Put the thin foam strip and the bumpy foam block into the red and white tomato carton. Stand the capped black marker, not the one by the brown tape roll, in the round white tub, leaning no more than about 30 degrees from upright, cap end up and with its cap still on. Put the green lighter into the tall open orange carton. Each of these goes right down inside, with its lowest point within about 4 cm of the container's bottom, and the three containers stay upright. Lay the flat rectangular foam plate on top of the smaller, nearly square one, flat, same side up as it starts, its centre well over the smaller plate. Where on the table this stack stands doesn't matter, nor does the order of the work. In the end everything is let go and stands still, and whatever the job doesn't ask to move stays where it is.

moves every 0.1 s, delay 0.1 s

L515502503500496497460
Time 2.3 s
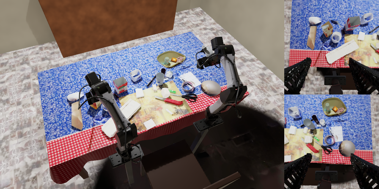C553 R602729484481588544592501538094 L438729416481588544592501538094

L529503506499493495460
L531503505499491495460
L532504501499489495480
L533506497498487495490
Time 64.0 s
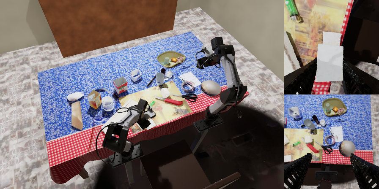C553 R602729484481588544592501539093 L505794408525595520557502418058

L524513514500497494500
L523513515501497494500
L519510514502496494500
L516507513502496495500
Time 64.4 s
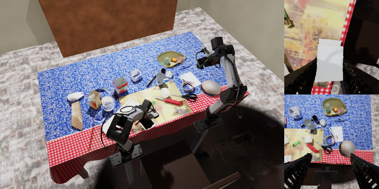C553 R602729484481588544592501539093 L511801411526595518556500417058

L511502509502497495500
L507499505501497496500
L505496503501497496518
L504496500500497497518
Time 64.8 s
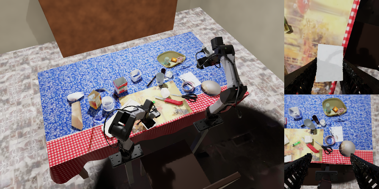C553 R602729484481588544592501539093 L514803414528594519557500418061

L503496499500498497512
L503496499500498497500
L503497499500498497500
L503497499500498497500
L498485496
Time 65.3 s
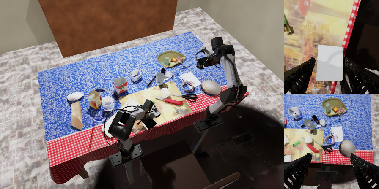C553 R602729484481588544592501539093 L514803414528594520557500418075

L494473494500498499500
L483467485
L475465477
L477476478
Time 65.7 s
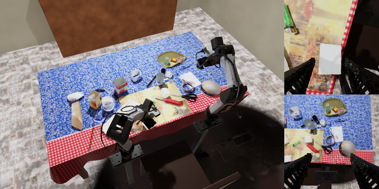C553 R602729484481588544592501539093 L512797414529593523558502419075

L480478481499497498500
L483478483500495496500
L486472501505490492500
L490469518509487489500
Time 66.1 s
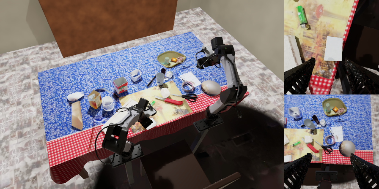C553 R602729484481588544592501539093 L506789412528591529562506422075

L497478530509488489500
L504480541511489487500
L509479549514490486500
L511483553517491485495
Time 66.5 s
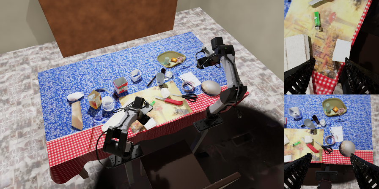C553 R602729484481588544592501539093 L502787419528588538571508430075

L513487554520493485495
L513490551520494485492
L512499539516496487492
L512501529512498489492
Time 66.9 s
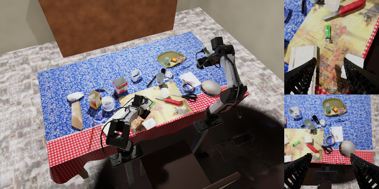C553 R602729484481588544592501539093 L504789432530580552576512436067

L512500524510499490492
L511496519509499490492
L510496515507499491492
L510496511505500492492
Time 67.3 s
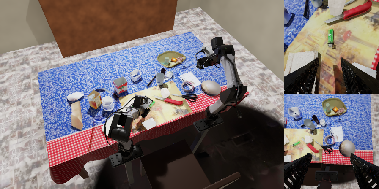C553 R602729484481588544592501539093 L505793438532576557577514438055

L510497509504500493492
L510498507503500493492
L509498507503500493495
L508499506502500494500
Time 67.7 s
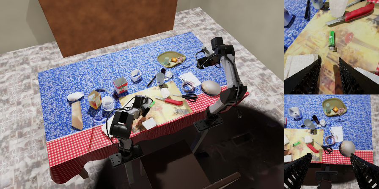C553 R602729484481588544592501539093 L506795441532574559578514439044

L507498504502500494500
L507495503502500494500
L507493502502500494500
L506493501502500494500
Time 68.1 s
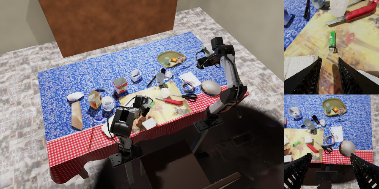C553 R602729484481588544592501539093 L507796442533574559578514439043

L506494501502501494500
L506494500501501494500
L506495500501501495500
L506495499501501495500
